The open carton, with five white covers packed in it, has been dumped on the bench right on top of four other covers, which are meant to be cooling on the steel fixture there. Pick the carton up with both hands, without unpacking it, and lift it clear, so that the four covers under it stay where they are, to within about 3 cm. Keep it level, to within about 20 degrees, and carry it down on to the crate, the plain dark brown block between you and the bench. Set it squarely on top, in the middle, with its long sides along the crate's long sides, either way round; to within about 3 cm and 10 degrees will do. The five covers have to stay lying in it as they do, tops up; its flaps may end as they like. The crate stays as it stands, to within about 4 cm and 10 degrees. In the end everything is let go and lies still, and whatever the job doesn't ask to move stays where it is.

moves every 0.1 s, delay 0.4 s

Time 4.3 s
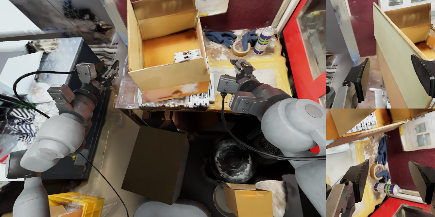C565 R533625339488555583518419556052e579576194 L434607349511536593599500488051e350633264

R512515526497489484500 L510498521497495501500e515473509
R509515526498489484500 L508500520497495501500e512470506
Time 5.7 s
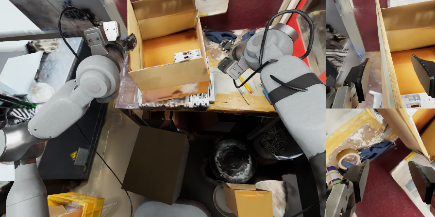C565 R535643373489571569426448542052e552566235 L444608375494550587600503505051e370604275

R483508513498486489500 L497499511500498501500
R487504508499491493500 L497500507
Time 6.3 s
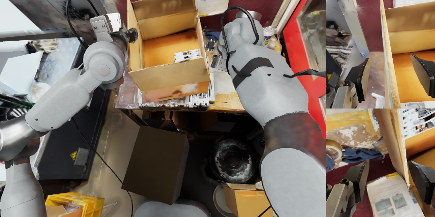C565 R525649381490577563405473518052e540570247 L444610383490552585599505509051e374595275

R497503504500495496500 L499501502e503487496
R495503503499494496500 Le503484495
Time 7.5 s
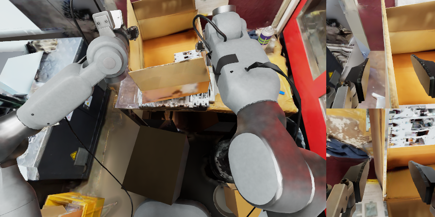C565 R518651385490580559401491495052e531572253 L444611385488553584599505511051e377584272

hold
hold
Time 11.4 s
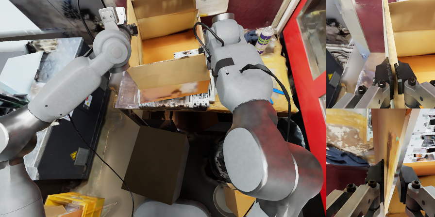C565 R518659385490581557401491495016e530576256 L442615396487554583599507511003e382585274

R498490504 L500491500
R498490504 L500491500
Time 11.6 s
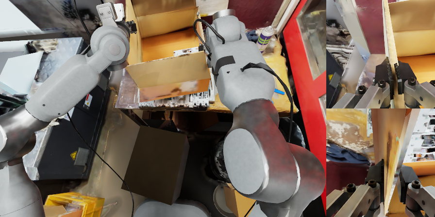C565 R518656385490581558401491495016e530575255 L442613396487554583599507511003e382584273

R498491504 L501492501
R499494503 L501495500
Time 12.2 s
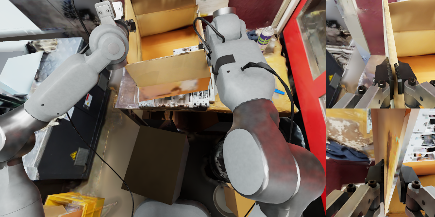C565 R518654386490581558401491495016e530575255 L442611396487553584599506511003e382584273

hold
R494499491500501500490 L492499493500501497498
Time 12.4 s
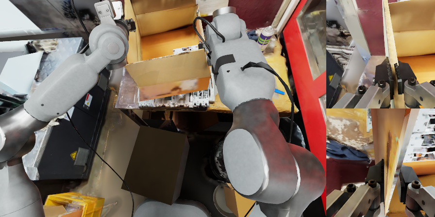C565 R518654386490580559401491495016e530574255 L442611396487553584599506511003e382584273

R490499482 L484499486500502494498
R485500474499502500490 L477499479500502492498
R485500471 L476499476500502491498
R487501473498501499490 L479500478500502492498
R487501473497501499490 L478499478500502492498
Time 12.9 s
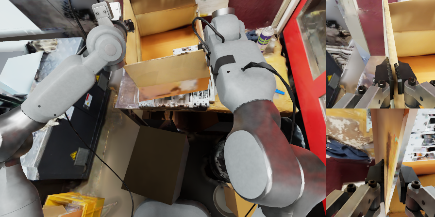C565 R517653385490580559400491495016e530572254 L440611394489553584599503511003e378584272

R487501472497502498490 L477500476500502491498
R486500470497502498490 L475500474501502490498
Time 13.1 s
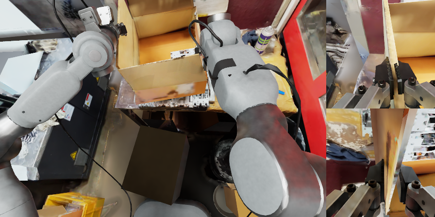C565 R514653380491580559400491497016e531568250 L435611390493553584599497510003e369585270

R493501481 L486500483501502494498
R493501481497501498490 L486501483500502494498
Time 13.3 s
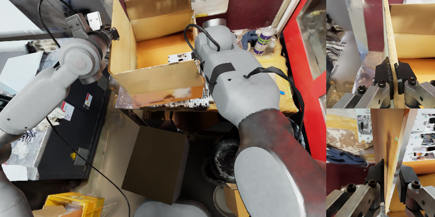C565 R511652375492581558400491498015e532564247 L430610386497553584599491510004e361586267

R492501476495501497490 L480502479500502492497
R486500472495501497488e500491491 L473503474500501490497e462522475
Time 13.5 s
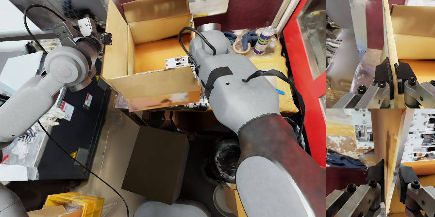C565 R508652369493582557400492499015e532561244 L425610381501553585598484509004e353588263

R494501482497501497489e505498495 L485503483500501494497e478517486
R494502482497501498489 L486504483499501495497
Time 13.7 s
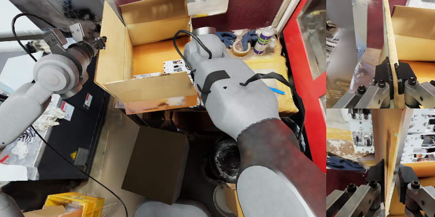C565 R506652365494583556400493500014e531558242 L422610378504552585598480508004e346590259

R492502477496501497490 L481504478500501493497
R487502473496500497490 L473504474500501491497
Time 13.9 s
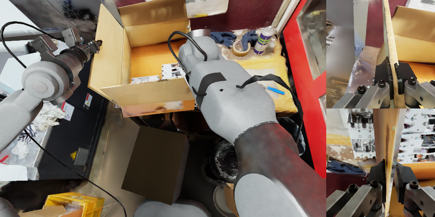C565 R503651360496584553400494501013e530556241 L417610373508551585596474507004e340592255

R494502483498500497490e504498495 L484503484500501494497
R496503483498501497490e507500496 L485503484500501494497
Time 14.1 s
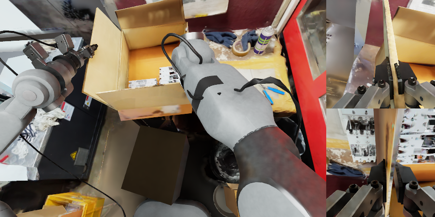C565 R501651357497586552400495502012e531555239 L413610370510551585595470507004e335596251

R493504479497501498490 L481504478500501492497
R487504473497500498490 L472505474500500491497
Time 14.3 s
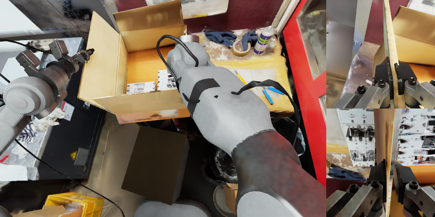C565 R498651352498587550400496502012e530553238 L409611365513550585593465506004e330598246

R495502483498500497490 L484503484500500495497
R495502483498500497490e506500497 L485503484500500495497
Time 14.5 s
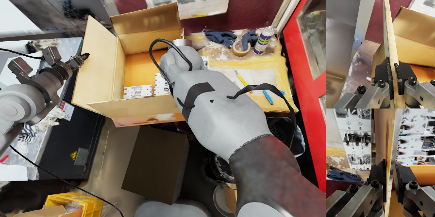C565 R495650349499587549400498502012e530552237 L405612362516550585592461506004e326601240

R493503479498500498490e509501496 L480504479500500493497
R486504474498500499490 L472505474500500492497
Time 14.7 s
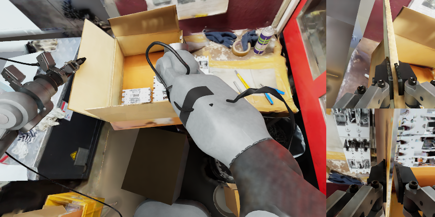C565 R492651344500588547400498503012e530551235 L401612357519548585589455506004e322603235

R494504482 L484504484500500496497
R495503484e505501498 L484504484500500496497
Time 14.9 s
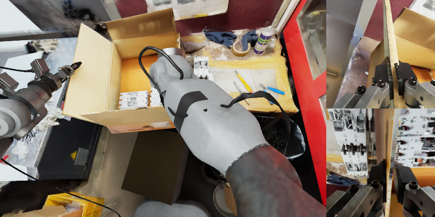C565 R490650341501589547400499502012e530550234 L398613354521548586588452505004e319605229

R492503480498500497490e507502498 L480505478500500494497
R486504475498499498490 L471506474500499493497
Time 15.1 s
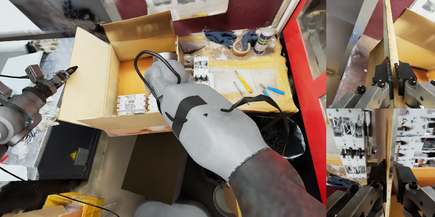C565 R487651336501589546400499502012e531550233 L393614349523546586585447505004e316608222

R493504484 L483504484500499496497
R494503484 L484503484500500497497
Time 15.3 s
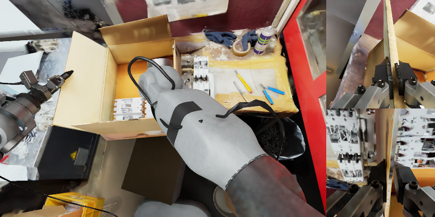C565 R484650333501589545400500502012e531549232 L390614346524545586583445505004e314610216

R491503481499500498490e504501500 L480504478500500496496
R485503477498499498490e504502501 L472505473500499495496
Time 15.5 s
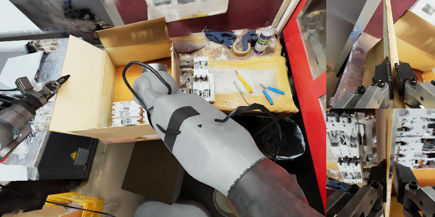C565 R481650329501590544400500502012e532549231 L385615341526544586581441505004e312612209

R493504485 L483503483500499497496
R494504486 L483501483500499497496
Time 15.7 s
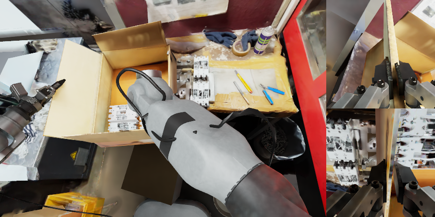C565 R478651325501590544400500501012e531548230 L382616338527543586579439506005e311615202

R491504482499500498490 L480501478500499497496
R484503478499498497490e499501502 L473502473500498497496e504504455
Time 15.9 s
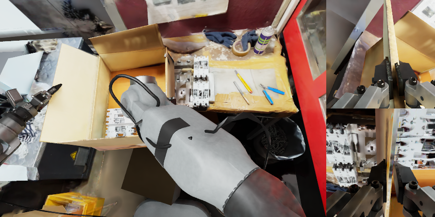C565 R475650321501590544400501501012e531548230 L378617333528542586577437506005e311617196

R494502487499499497490e505506505 L484501483e503499471
R492504487499499499490 L483502483
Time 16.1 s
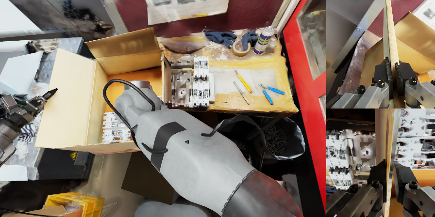C565 R472651318500590543400500501012e531548230 L374617330528541587576435506005e311619189

R490505484499499498490 L480503477499499499496
R484504480499498498490 L473503472499497498496
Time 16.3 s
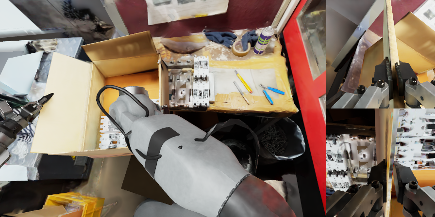C565 R468651314501590543400501500012e530547230 L370617325528541587574433507005e311621182

R493503488e502505506 L484500483
R494504489499498498490e505508509 L485501482501498499496
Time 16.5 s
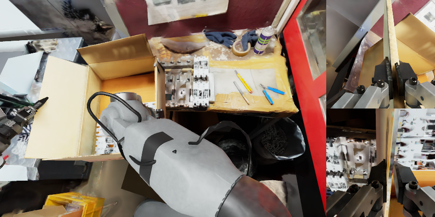C565 R465650311500591542400501499012e530548230 L367617321528540587574433507005e312621176

R491506487498498498490 L482502475500497500496
R485507483498497498490 L476504470500496500496e517501458
